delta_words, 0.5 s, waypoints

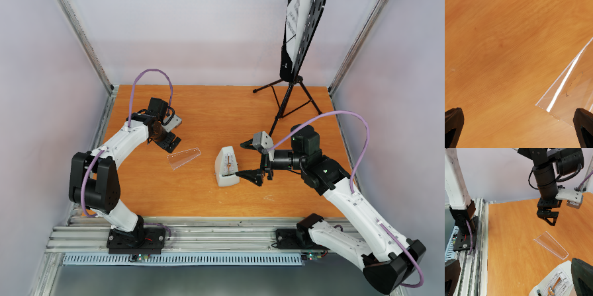R 68 633 341, -94 30 17, 18 3 98, 92. L -217 823 534, 4 93 38, 81 19 -56, 92. Camera 942, 1 86 51, 100 -1 0

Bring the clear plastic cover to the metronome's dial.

R left 2 up 6 near 9 tipaway 1 ccw 5 tipleft 2 open 1 L right 32 down 28 near 26 tipnear 15 cw 18 tipleft 6 open 1
